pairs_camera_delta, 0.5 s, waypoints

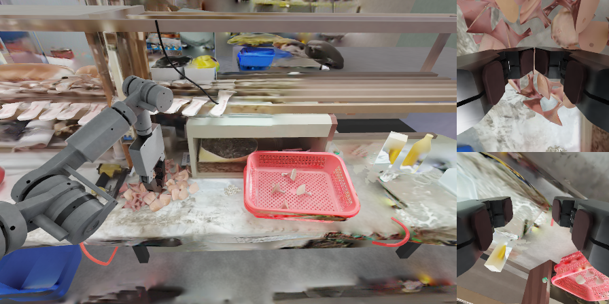R 773 174 583, 1 52 85, -84 46 -27, 74. L -292 152 906, -6 75 66, 20 -64 75, 15. Base. Camera 701, 1 -80 -60

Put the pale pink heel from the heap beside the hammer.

R: position x=+0 y=+0 z=+0 grip=-1 | L: position x=+1 y=-6 z=-3 rotation rx=+3.2 ry=-0.3 rz=+0.2 grip=+7 | base forward=+0 left=+0 turn_left=+0.0
